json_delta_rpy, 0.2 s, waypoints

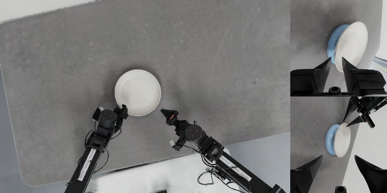R 273 -115 117, 67 49 -56, 45 33 83, 90. L 330 57 66, 39 -46 -80, 52 -61 60, 28. Camera 284 -30 1311, 7 -1 -100, -23 -97 0

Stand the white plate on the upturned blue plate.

{"right": {"position": {"x": 0.1, "y": 0.0, "z": 0.2}, "grip": 1.00}, "left": {"position": {"x": -19.2, "y": 19.7, "z": 34.3}, "rotation": {"roll": 0.4, "pitch": 0.7, "yaw": -0.7}}}
